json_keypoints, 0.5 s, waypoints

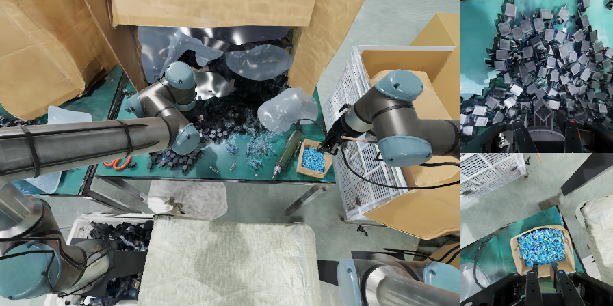R 399 -305 123, 5 13 -99, -91 42 1, 22. L 526 199 58, 15 16 -98, 23 95 19, 51. Camera 57 -7 745, 45 4 -89, 4 -100 -2
{"right": {"points": [392.8, -320.4, 241.7, 418.0, -313.9, 122.6, 379.7, -296.2, 123.0]}, "left": {"points": [507.5, 180.1, 174.8, 534.2, 232.8, 64.4, 517.7, 164.6, 50.9]}}

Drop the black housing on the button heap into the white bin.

{"right": {"points": [392.7, -320.4, 242.1, 418.1, -314.1, 123.1, 379.8, -296.1, 123.4]}, "left": {"points": [506.4, 180.6, 186.3, 526.9, 208.8, 71.1, 522.4, 189.7, 67.3]}}
